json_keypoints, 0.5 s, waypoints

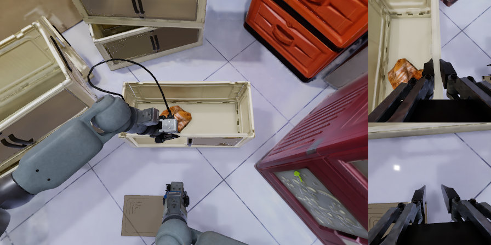R 310 -6 104, 43 4 -90, 9 -100 0, 29. L 497 3 225, 5 -57 -82, -100 -9 0, 11. Camera 323 -36 1016, 27 3 -96, 9 -100 0
{"right": {"points": [258.9, -10.5, 212.0, 307.8, 19.0, 103.7, 312.3, -30.0, 103.6]}, "left": {"points": [491.2, 71.6, 323.1, 482.0, 1.6, 224.8, 512.8, 4.5, 224.7]}}

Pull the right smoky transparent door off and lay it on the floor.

{"right": {"points": [286.8, -39.4, 192.3, 383.6, -3.0, 126.1, 388.9, -55.2, 125.9]}, "left": {"points": [491.1, 71.5, 323.1, 487.3, 2.0, 224.8, 507.2, 3.9, 224.8]}}
